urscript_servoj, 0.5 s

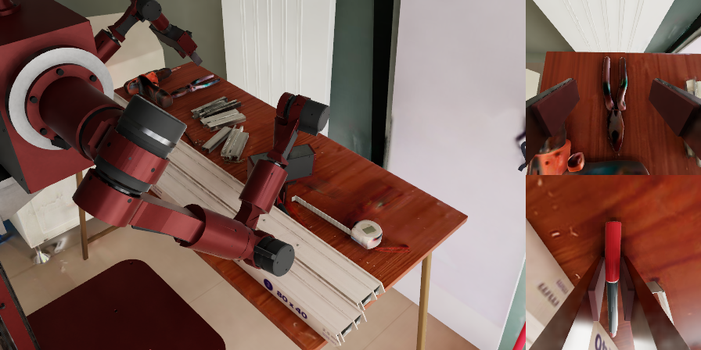R joints 134 -86 -102 -84 18 124 -50, 449 -244 15, 2 7 -100, 92 -40 0, 14. L joints -120 -92 104 -99 3 95 -13, 663 396 117, 55 -1 -83, -1 -100 1, 75. Camera -267 -934 873, 54 57 -62, 73 -69 0
servoj([2.3336, -1.5015, -1.7746, -1.4649, 0.3066, 2.1562, -0.8767]) # right
rq_move(216) # right
servoj([-2.0890, -1.6129, 1.8232, -1.7273, 0.0454, 1.6653, -0.2344]) # left
rq_move(48) # left

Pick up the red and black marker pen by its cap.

servoj([2.3912, -1.5121, -1.7524, -1.5171, 0.3118, 2.2701, -0.8650]) # right
rq_move(255) # right
servoj([-2.0460, -1.6493, 1.8871, -1.8213, 0.0584, 1.7215, -0.2282]) # left
rq_move(170) # left
